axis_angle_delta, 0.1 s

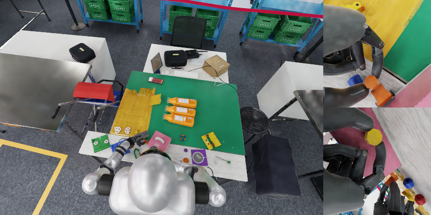R 310 38 27, 48 -12 -87, 30 95 4, 18, tips 20 108 111, 9 128 138, -4 97 79, -24 102 82, -45 98 76. L 405 124 32, -7 -67 -74, -99 13 -3, 13, tips 6 -110 109, -3 -124 139, -11 -95 78, -31 -98 78, -52 -94 71. Camera -85 -23 1341, 54 2 -84, 8 -100 3

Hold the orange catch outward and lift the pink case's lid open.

right position: 0.0 0.0 0.0; rotation: 0.96 0.28 0.04 0.1; gripper: 1.3; index: 0.0 0.0 0.0
left position: 0.2 0.4 -0.3; rotation: -0.92 0.40 0.00 5.8; gripper: 0.8; thumb: 0.0 0.0 0.0
